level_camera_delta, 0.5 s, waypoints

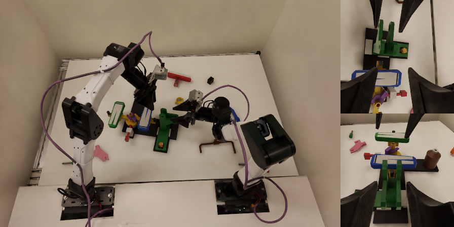R 9 782 458, -98 0 18, 18 -5 98, 46. L -74 730 477, 69 66 -29, -8 -33 -94, 49. Camera 945, -1 86 51, 100 1 0

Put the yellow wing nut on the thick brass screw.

R502489500494499499499 L500500500500500500501
